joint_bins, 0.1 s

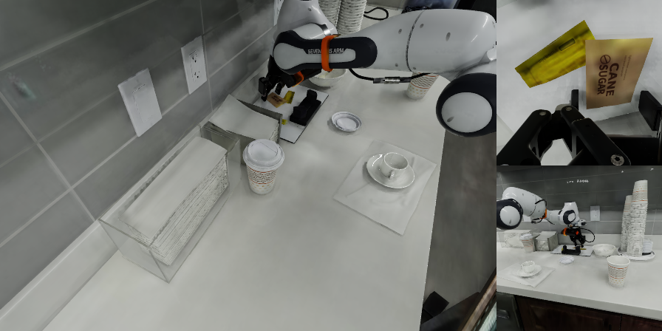R joints 0 71 1 -36 -1 124 2, 867 -1 14, 25 -1 -97, 2 100 0, 61. Camera 271 601 576, 51 -43 -74, -64 -77 1

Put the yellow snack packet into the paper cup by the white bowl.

128 128 128 128 128 128 128 180
